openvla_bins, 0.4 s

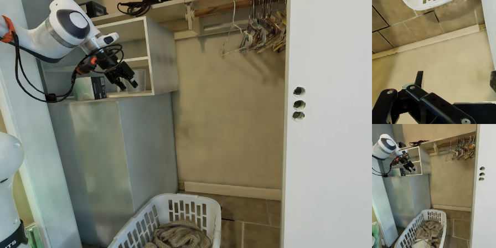R -228 -147 772, 50 70 51, -72 1 69, 83. Camera 60, -7 -97 -22

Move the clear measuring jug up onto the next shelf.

52 76 184 177 83 100 253
